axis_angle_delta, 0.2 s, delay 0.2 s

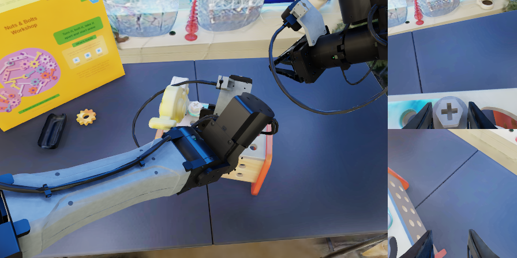R 409 -161 254, 55 49 -68, 66 -75 -1, 32. L 353 -49 176, 83 -28 -49, -33 -94 -2, 31. Camera 15 71 631, 55 -8 -83, -12 -99 1

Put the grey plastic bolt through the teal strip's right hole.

right position: 0.0 0.0 0.0; rotation: 0.76 -0.65 0.03 0.1; gripper: 3.2
left position: -0.7 0.4 4.5; rotation: -0.84 0.08 0.53 0.9; gripper: 6.8
